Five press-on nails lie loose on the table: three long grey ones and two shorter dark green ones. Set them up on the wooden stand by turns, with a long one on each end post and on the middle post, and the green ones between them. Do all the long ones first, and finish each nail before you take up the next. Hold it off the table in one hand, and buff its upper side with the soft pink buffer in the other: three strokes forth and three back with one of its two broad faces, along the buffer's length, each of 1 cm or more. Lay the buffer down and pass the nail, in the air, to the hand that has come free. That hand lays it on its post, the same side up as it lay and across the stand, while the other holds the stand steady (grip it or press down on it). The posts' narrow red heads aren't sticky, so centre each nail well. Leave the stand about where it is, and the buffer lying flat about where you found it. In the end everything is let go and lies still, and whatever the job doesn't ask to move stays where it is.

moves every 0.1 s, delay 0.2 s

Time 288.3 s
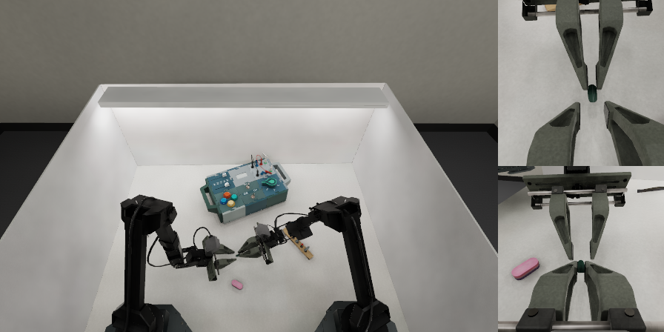C548 R491734344412540476525498403005 L488735345581553525528502404021

L505501500499501500500
L503501500
L502501500
L501501500500500500480
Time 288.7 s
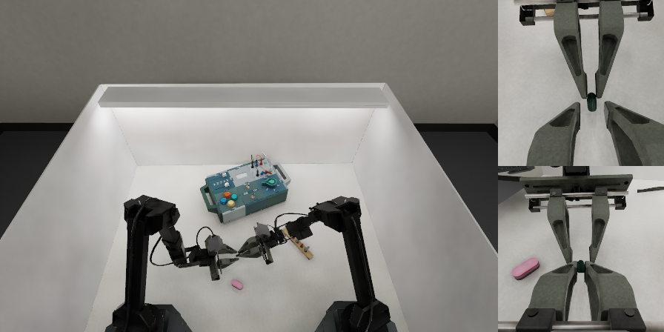C548 R491734344412540476525498403005 L490735345581553524527502404021

L501501499500500500480
L501501499500500500493
hold
L500502498
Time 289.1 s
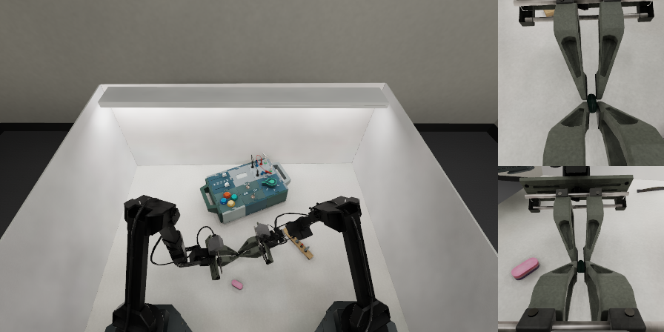C548 R491734344412540477525498403005 L490735345582553524527502404006

hold
L500501498
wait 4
R501500500500500501514
R500500500500500500514
R500500499500500500510
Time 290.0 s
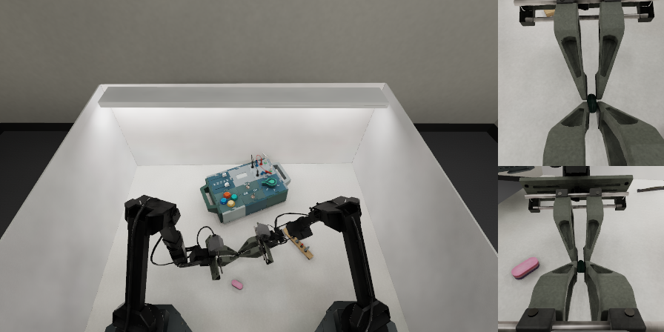C548 R491734344412540477525498403005 L491735345582552524528501404006

hold
hold
hold
hold
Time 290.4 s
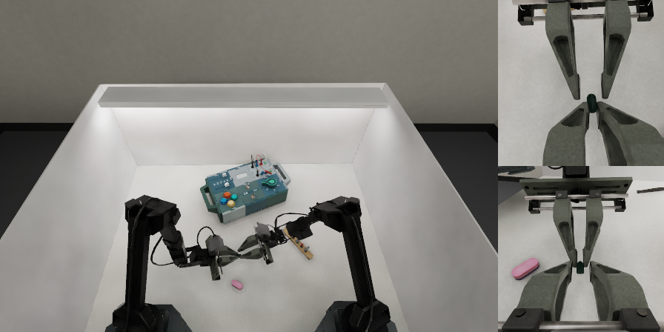C548 R491734344411540477525498403018 L491735345582553524527502404006

R510496502 L499498500
R519492504 L498497499
R536491506500507499495 L514495503500497500496
R550493505500513498495 L530494504500494500496
R564498502500520495493 L553492505501492499496
R572500501500525494495 L567490511501489499496
